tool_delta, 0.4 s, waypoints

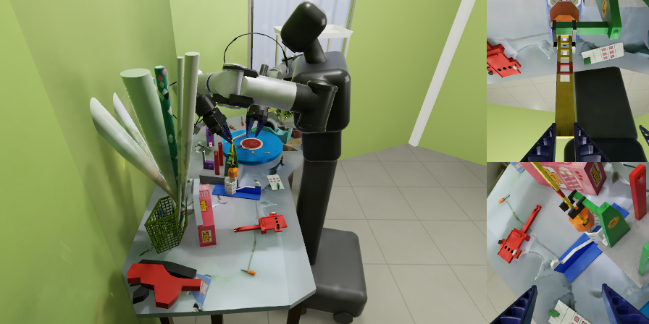R 38 646 1156, -30 66 -69, -60 43 68, 59. L -51 610 1040, 51 85 -8, 16 0 99, 17. Camera 886, 0 57 82, 100 0 0

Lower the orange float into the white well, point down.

R500500500500500500501 L506500500500500500483
